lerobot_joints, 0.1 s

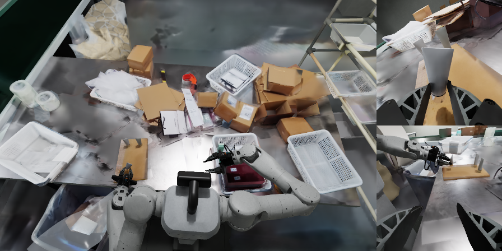R joints -24 -12 2 -114 53 3 57, 275 -78 205, -16 86 -48, 99 13 -11, 59. L joints -33 78 60 -118 -3 -6 -12, 274 405 80, 92 11 -37, -5 -91 -40, 27. Camera -164 21 1305, 54 2 -84, 7 -100 2
{"right_j1.pos": -24.2, "right_j2.pos": -12.4, "right_j3.pos": 2.3, "right_j4.pos": -114.4, "right_j5.pos": 53.4, "right_j6.pos": 2.6, "right_j7.pos": 57.5, "right_grip.pos": 72, "left_j1.pos": -32.5, "left_j2.pos": 78.1, "left_j3.pos": 60.4, "left_j4.pos": -117.6, "left_j5.pos": -3.3, "left_j6.pos": -5.7, "left_j7.pos": -12.2, "left_grip.pos": 33}

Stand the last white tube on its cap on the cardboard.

{"right_j1.pos": -24.2, "right_j2.pos": -12.4, "right_j3.pos": 2.3, "right_j4.pos": -114.4, "right_j5.pos": 53.4, "right_j6.pos": 2.6, "right_j7.pos": 57.5, "right_grip.pos": 73, "left_j1.pos": -35.9, "left_j2.pos": 84.7, "left_j3.pos": 64.7, "left_j4.pos": -117.0, "left_j5.pos": -9.7, "left_j6.pos": -3.7, "left_j7.pos": -13.1, "left_grip.pos": 0}
